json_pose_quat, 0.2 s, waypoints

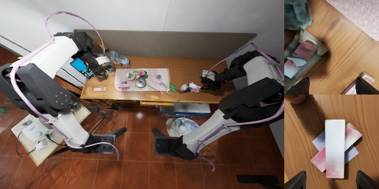R 381 -453 76, 5 27 -96, 94 -33 -5, 52. L 450 251 96, 5 -4 -100, -78 -63 -1, 48. Camera 136 -45 579, 31 1 -95, 3 -100 0
{"right": {"position": [0.381, -0.453, 0.076], "rotation": [0.096, -0.809, -0.572, -0.097], "gripper": 0.052}, "left": {"position": [0.450, 0.251, 0.096], "rotation": [0.007, 0.901, -0.432, 0.030], "gripper": 0.048}}

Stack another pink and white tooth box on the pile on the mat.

{"right": {"position": [0.386, -0.442, 0.057], "rotation": [0.084, -0.807, -0.576, -0.101]}, "left": {"position": [0.467, 0.280, 0.102], "rotation": [0.021, 0.937, -0.345, 0.049]}}
